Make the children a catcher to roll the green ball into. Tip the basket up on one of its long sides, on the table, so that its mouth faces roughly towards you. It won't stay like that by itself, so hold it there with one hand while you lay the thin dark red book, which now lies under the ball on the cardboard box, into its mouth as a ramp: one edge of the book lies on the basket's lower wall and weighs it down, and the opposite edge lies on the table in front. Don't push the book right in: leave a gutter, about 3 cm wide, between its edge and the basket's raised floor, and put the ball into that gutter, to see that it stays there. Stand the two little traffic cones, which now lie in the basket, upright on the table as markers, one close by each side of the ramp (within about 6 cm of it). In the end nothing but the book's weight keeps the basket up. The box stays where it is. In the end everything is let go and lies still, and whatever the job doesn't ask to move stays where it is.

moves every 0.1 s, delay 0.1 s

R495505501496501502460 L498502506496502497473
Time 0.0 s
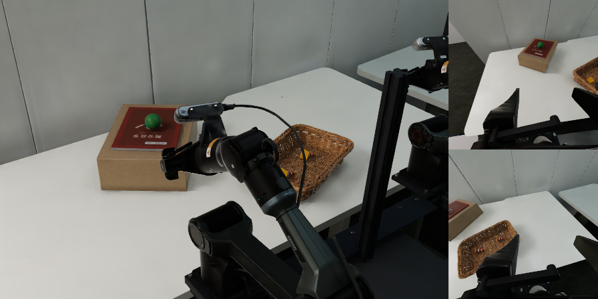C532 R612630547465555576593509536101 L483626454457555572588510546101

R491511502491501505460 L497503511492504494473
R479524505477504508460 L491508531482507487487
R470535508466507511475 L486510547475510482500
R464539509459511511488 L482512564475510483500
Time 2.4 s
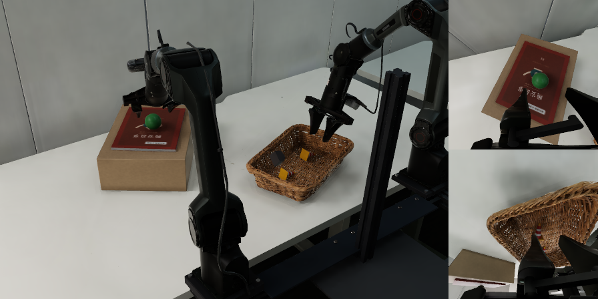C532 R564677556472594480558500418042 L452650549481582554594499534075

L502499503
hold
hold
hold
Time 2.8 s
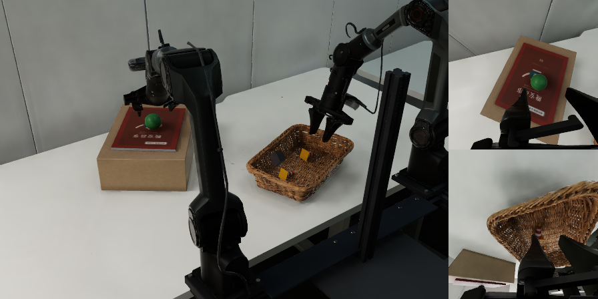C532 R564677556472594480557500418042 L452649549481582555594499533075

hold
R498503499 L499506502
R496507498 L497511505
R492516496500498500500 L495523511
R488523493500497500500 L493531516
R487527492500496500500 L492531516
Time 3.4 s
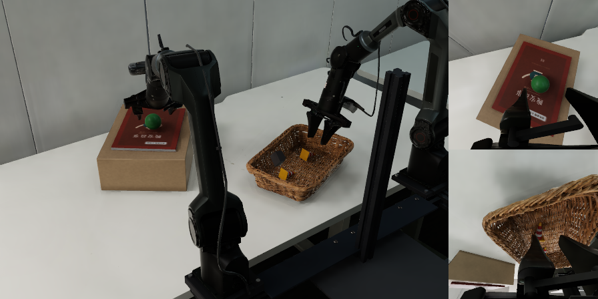C532 R562679555472594479558498418042 L451653551481582554594499533075

R489527491501496500500 L493526515
R493523492501497500500 L494516511
R496520493 L495509507
R499514495 L496504503
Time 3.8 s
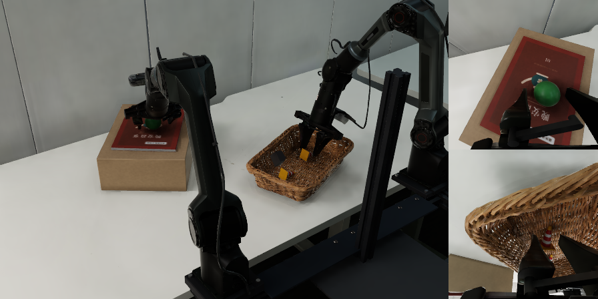C532 R557688553472594479560500420042 L450663556482582554594499533075

R501509496 L497501501
R503505497 L497500500
R504504497 L497499500
R504503497 L497499500
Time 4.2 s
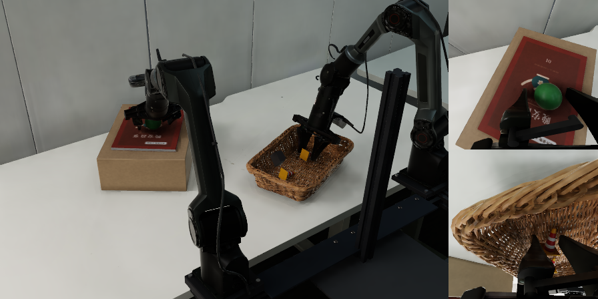C532 R556690552472594479560500420042 L449664557482582554594499533075

R504503497 L497499499
R504503497 L498500499
R504503497 L498500499
R504502497
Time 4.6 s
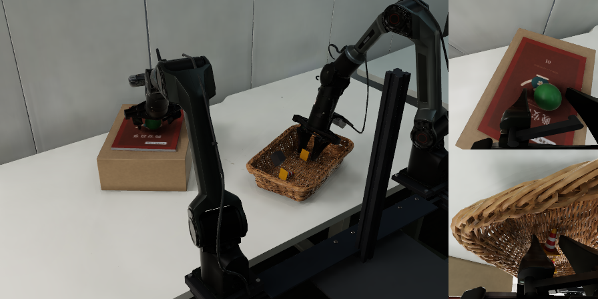C532 R556690552472594479560500420042 L450664557482582555594499533075

R504502497
R504502497499499499464 L500500499500499500460
R504502497499499499464 L500500499500499500460
R503502498499499499479 L500500499500500500469
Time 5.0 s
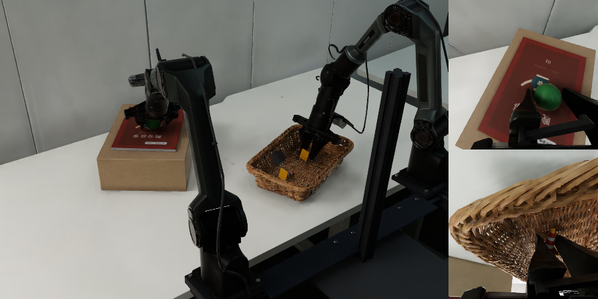C532 R556690552472594479560500420027 L449664557482582555594499533060

R503502498499500499492 L500500499499500500486
R503502498499500499493 L500500499499500501486
R503502498499500499493 L500500500500500501486
R503502498
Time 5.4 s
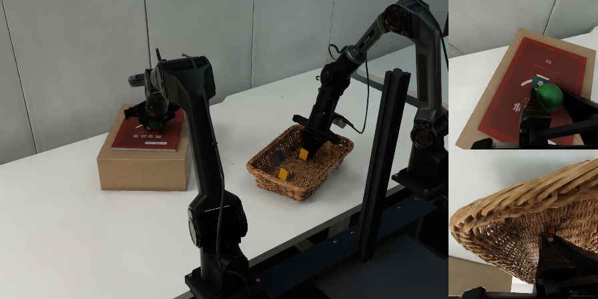C532 R556690552472594479561501421014 L449664557482582555594499534044

R503502498
R503502498
R503502498
R503502498
R503502498
R502502498
R503502498
R503496498 L500495500
R504489499 L500489499
R505474500500499499490 L505477494
R504459502502498500490 L509465488500501500490
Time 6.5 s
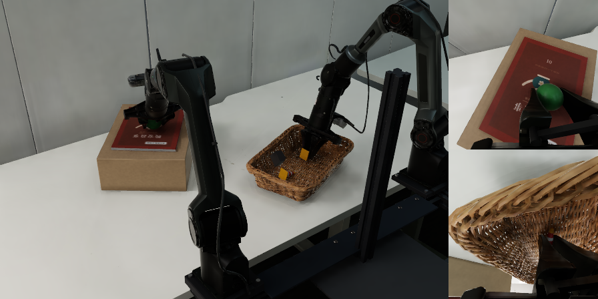C532 R557689551473594478561499421014 L449663557481582554594499534044

R498455509510492502490 L520464474502503500490
R491457515518486504490 L532470462502504500490
R483466519527478507490 L544479450504507500490
R477472522533473508490 L551482446507508501490
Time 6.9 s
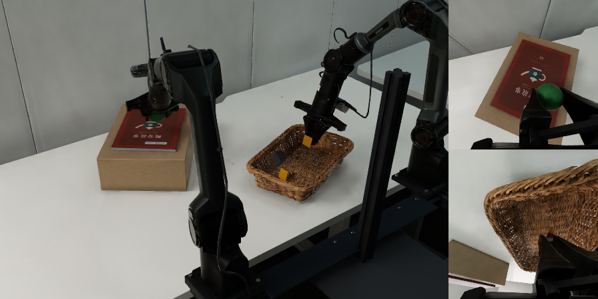C532 R557678553474595485570508429014 L455653547482581556595499532044

R471474526536470510490 L551493446508509501490
R470475528538468511490 L549504448507508501490
R469474528538468511490 L545524452502508500490
R468472528538467511490 L542539454499509499490
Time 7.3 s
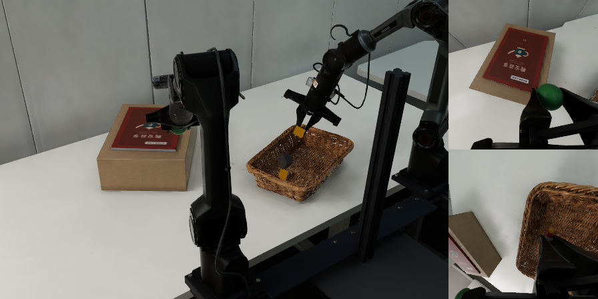C532 R551673558467594506585532458014 L469651530485578561597499525044

R465470528538467511490 L541549456495510499490
R463468528539466511490 L540552456494510500490
R461469528538465511490 L536552461493510500490
R460471528537465511490 L532555465493510500490
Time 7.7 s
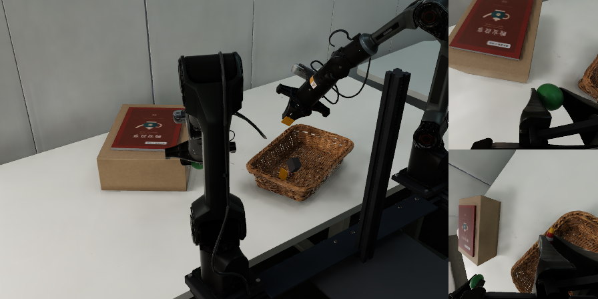C532 R539666568449581528586550513014 L485669512493581558599498514044

R460484528534464509490 L522552476494507500490
R461494528531464508490 L515547485497505500490
R458503529529462508490 L508535495
R455506531528460510490 L505527499
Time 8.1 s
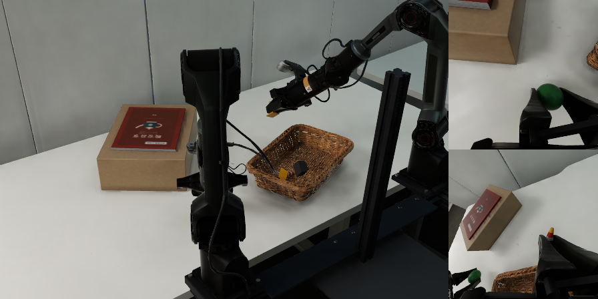C532 R528666576431566528566543561014 L491686504497585553600499507044

R456508531527458513490 L504517500
R458509529526457515490 L503511499
R461508526525457517490 L503507498
R464507523526458518490 L503505497
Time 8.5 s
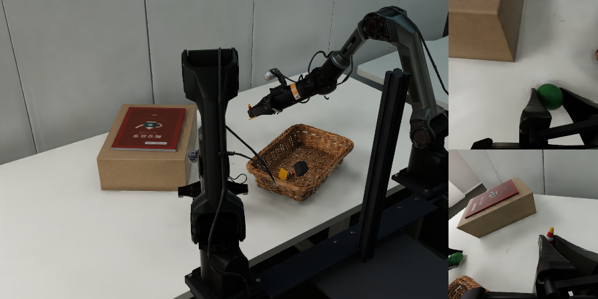C532 R514673585414551507526530592014 L491691505497584554600499507044

R472509519524463517490 L503504496
R477513516523468516490 L503504496
R486520511516479511490 L503504496
R492525508511487508490 L502503497
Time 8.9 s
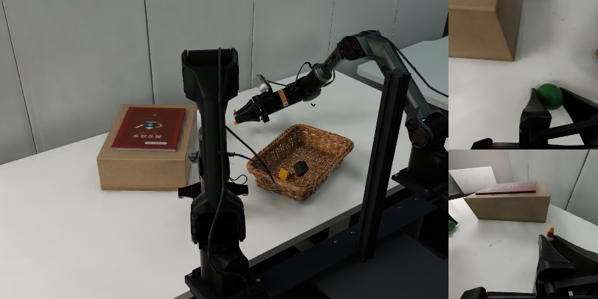C532 R505680590409538483486511598015 L492691505497584554600499506044

R496522506507494504490 L501502497
R498515507505497503490 L501502497
R498505507504499503490 L501502497
R498497508503499503490 L501502497
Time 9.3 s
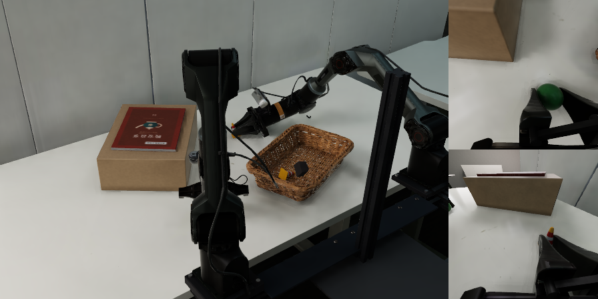C532 R503692589410535475475503597015 L492691505497584554600499506044

R499496507503500502490 L501502498
R499496507 L500502498
R500496507 L500502498
R500496507 L500502498
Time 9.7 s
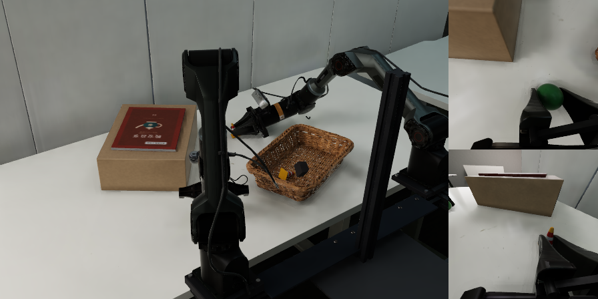C532 R503692589409534475474502596015 L492691505497584554600499506044

R500496507 L500501498
R500496507
R500496506
R500496505
R499497502
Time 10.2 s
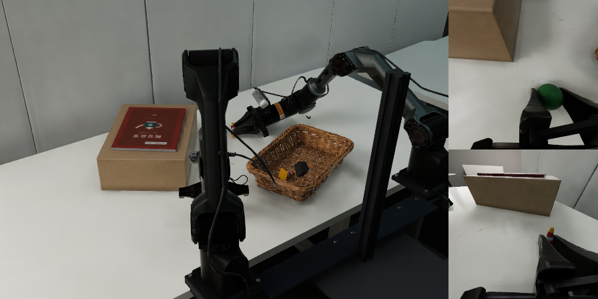C532 R503691591409534476474501597015 L492691505497584554600499506044

R499498501
R499498500
R499498500
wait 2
R499499499500500500528 L500500500499499500518
R499499499500500500528 L500500500499499500518
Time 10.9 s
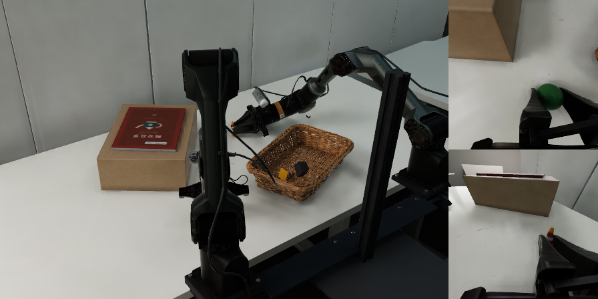C532 R503691591409533476475500597018 L492691505498584554600499506046

R500499499500500500519 L500500501500500500513
L498496506503499500500
L498495507504499500500
L498496506503499500500
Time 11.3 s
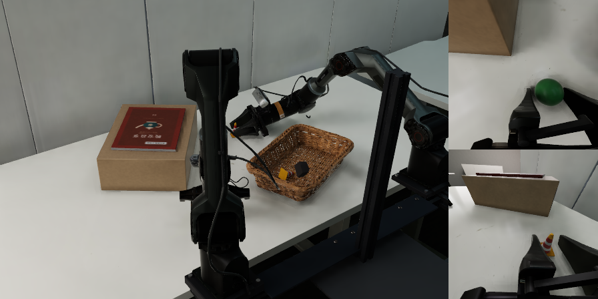C532 R503691591409534476475500597041 L493693502498587550600499505061

L498496505
L499497504
L499498503
R504497500 L499492501
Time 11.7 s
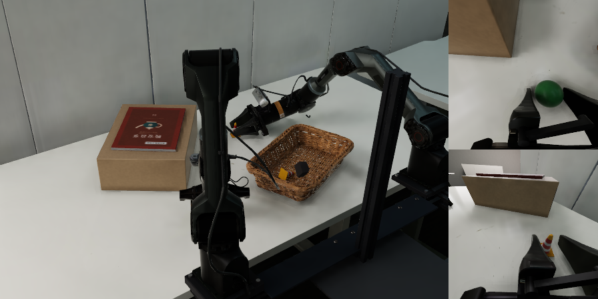C532 R503691592409533476475500597041 L493692503498586551600499505061

R507493501 L499487499
R516482503499500500500 L498474495
R524473506499501500500 L496466489499499501500
R527470502494506497500 L485461491499497502500
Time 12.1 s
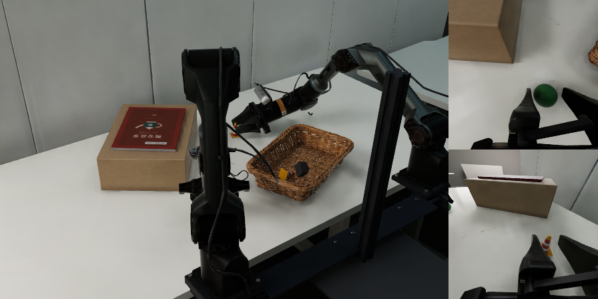C532 R505687592409534477475500597041 L492686504498584554600499506061

R526470496489510495500 L475461495499495503500
R522475484480519491500 L458458506501491504500
R518479479475527487500 L446454517502490505500
R518479475472535486500 L439454524501490504500
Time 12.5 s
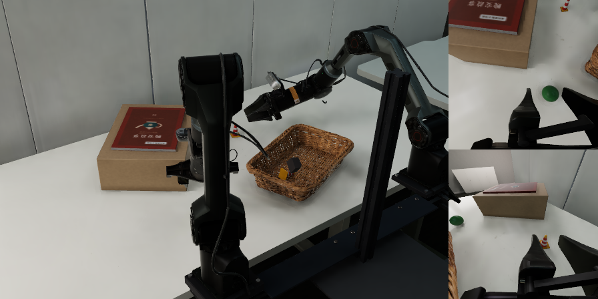C532 R514677590409538485489513599041 L482672504490583555599502514061

R516478469471537486500 L437455525500492503500
R517476465471539489500 L439466531498496501500
R519475463471540490500 L440477536495499499500
R520476463471538493500 L442492543493504496500
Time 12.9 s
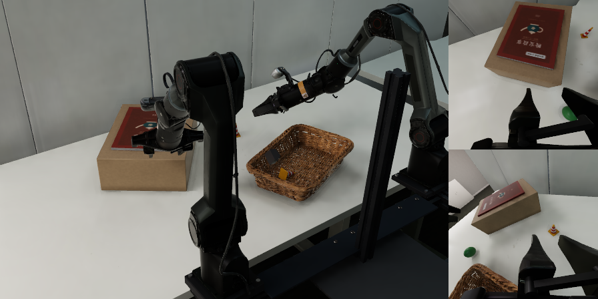C532 R520668579415552508532539586041 L460658515481581555597506524061

R521477464470537496500 L443501547493507494500
R521486463468536497500 L446505548496510494500
R522493461465536496500 L449505548498511495500
R522507461463535494500 L452504547501513496500
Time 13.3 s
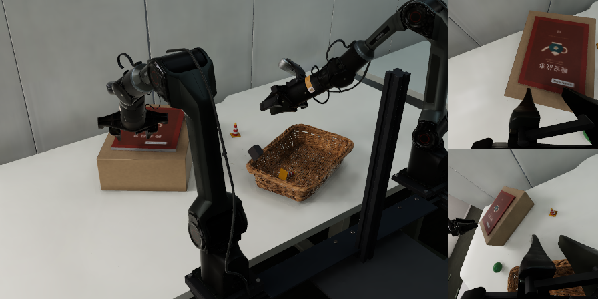C532 R527660566425562523564558550041 L439658531488585552598503519061

R523517461462534492500 L453503546503515497500
R522523462462533489500 L466502534504513498500
R522525461462532488500 L478502523504511499500
R519523462463532487500 L492501511502507499500
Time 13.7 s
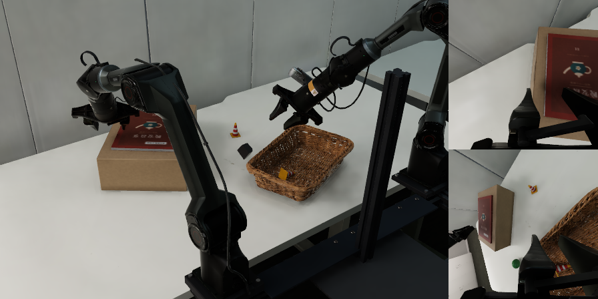C532 R535665553442579520580560498041 L422659545495583556600501507061

R516519463464532487500 L500500506501504499500
R514517466466531486500 L504499503
R514519467467530485500 L504499501
R514519468468529484500 L504499501
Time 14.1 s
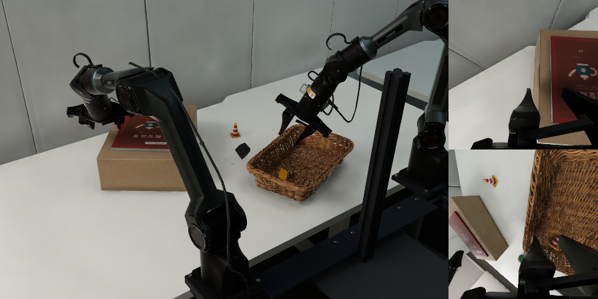C532 R541671542459591505578538450041 L420659546497582557600501504061

R513518469469529483500 L504499502
R510514476475523486500 L504499501
R507511483482517489500 L503499501
R504507492490510493500 L502500501
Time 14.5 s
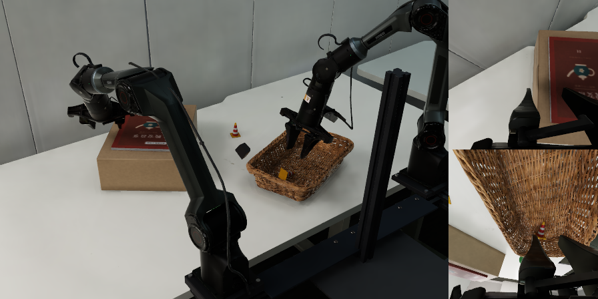C532 R545675532473595487563507423041 L421659547498582558600500503061

R501504497495505496500
R501503500497503497500
R500503501498502498500
R500504501498502498500
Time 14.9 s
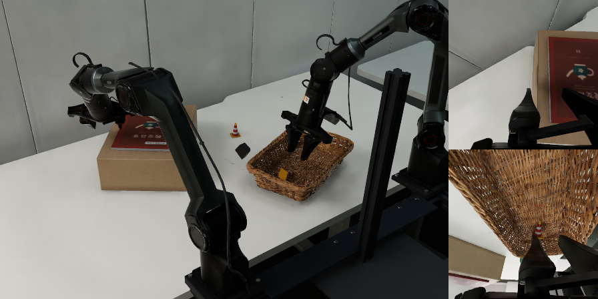C532 R546676531475595483560502420041 L421659547498582558600500503061

R500504501
R500502500
hold
hold
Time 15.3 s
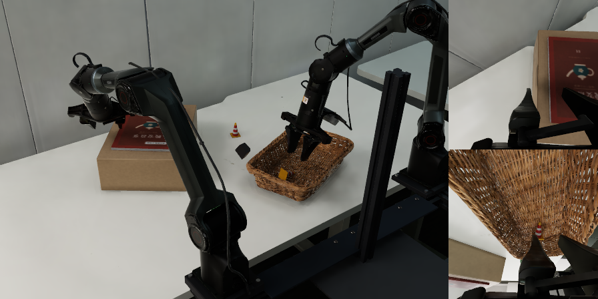C532 R546676531476595482559500419041 L421659547498582557600500503061

hold
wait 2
R498504499
R497508498
R492517496
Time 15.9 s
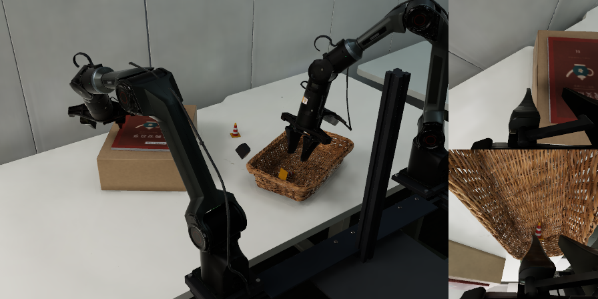C532 R546677531477596482558498419041 L421659547498582558600500503061

R488524494
R487527493501498502500
R487527492501498502500
R490522493501497502500
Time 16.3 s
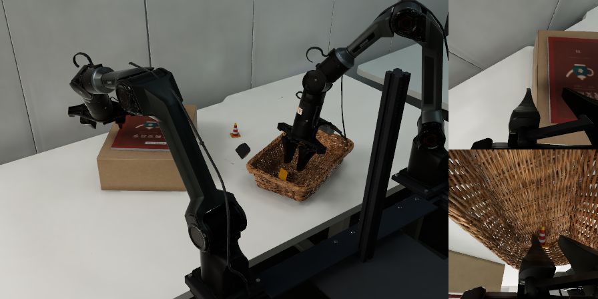C532 R543685529478596481557497418041 L421659547498582558600500503061

R493519494502498501500
R496512496
R497508497
R499505498
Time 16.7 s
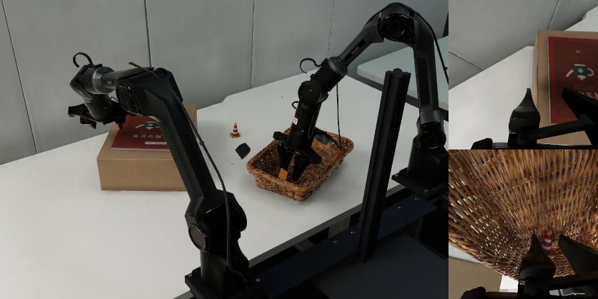C532 R541690528477596482558498418041 L421659547498582558600500503061

R500504498
R501504498
R501504498
R501505498
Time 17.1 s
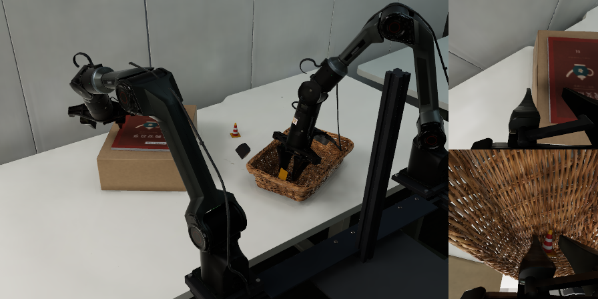C532 R541690528476595482557499418041 L421659547498582558600500503061

R502504498
R502504498
R503504498
R503503498
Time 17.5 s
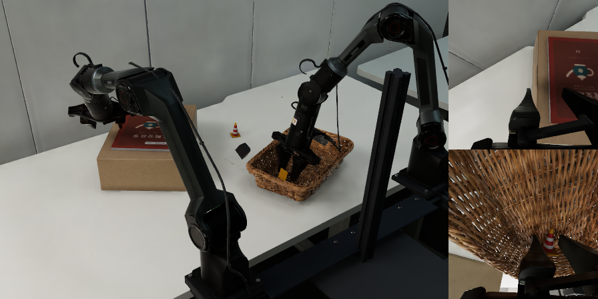C532 R540690528476595483558500418041 L421659547498582558600500503061

R503503498
R504503498499499499465
R504503499499499499465
R505503498499499498480
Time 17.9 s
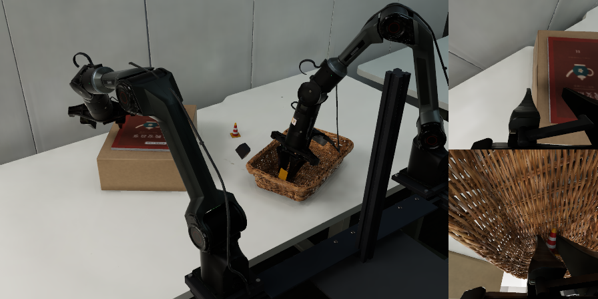C532 R539690528474595483558502419021 L421659547498582558600500503061

R506503498499499498492
R506503498499500498492
R506503499499500498492
R505503499
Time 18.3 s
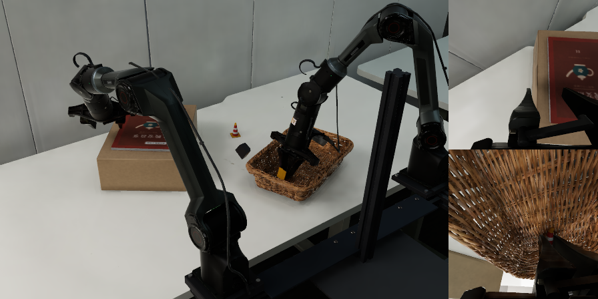C532 R539690528474595483558502419015 L421659547498582558600500503061

R506503499
R506503498
R505503498
R505503498
R506503499
R506503499
R506503499
R506496499 L500503500500500500460
R507490499 L500506499500501500460
R508477500500499498490 L500512499500501500460
R508463502 L499517499499501500479
